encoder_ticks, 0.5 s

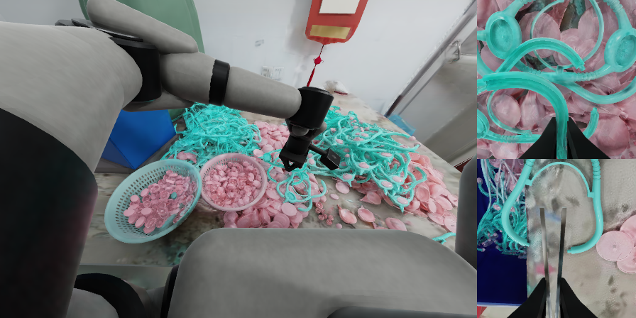R joints -48 127 -71 -92 -8 -46 -43, 143 -583 109, 0 -1 -100, 100 3 0, 9. L joints -89 15 -80 -114 16 55 -62, 367 -110 101, 2 -4 -100, -85 53 -4, 7. Torso joints 398. Base. Camera 63 59 453, 70 -1 -72, 0 -100 1
1498,3495,1238,1001,1955,1529,1555,9,1039,2224,1136,754,2230,2673,1347,7,398,0,0,2048

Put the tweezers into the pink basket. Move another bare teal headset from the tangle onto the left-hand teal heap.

1498,3495,1238,1001,1959,1525,1553,0,1006,2238,1161,746,2240,2671,1323,0,398,0,0,2048
